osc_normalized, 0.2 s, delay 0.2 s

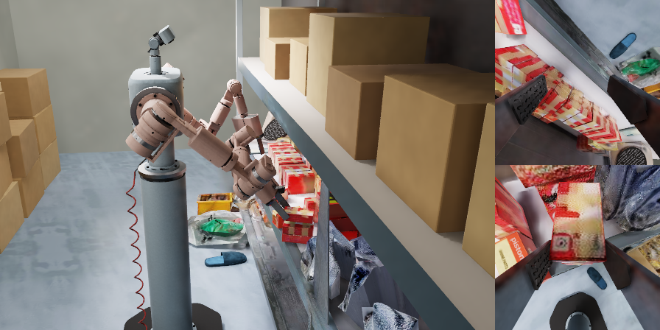R 457 -176 109, 60 -23 -76, -36 -93 0, 60. L 429 406 161, 29 -3 -96, -64 74 -21, 82. Camera 85 -1768 893, 13 93 -34, 99 -14 0

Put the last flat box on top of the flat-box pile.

[0.005, 0.004, -0.036, 0.000, 0.000, 0.000, 0.54, 0.000, 0.000, 0.000, 0.000, 0.000, 0.000, -0.99]
